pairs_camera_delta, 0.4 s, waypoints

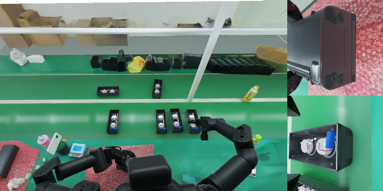R 433 216 1301, 3 8 100, -100 2 3, 108. L -69 486 1087, 60 56 56, 12 -76 64, 89. Camera 1244, -1 -64 -77

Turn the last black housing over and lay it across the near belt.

R: position x=+0 y=+0 z=+0 rotation rx=+0.1 ry=+0.0 rz=+0.0 grip=-1 | L: position x=+1 y=-10 z=-9 rotation rx=+0.4 ry=+0.3 rz=-0.1 grip=-41
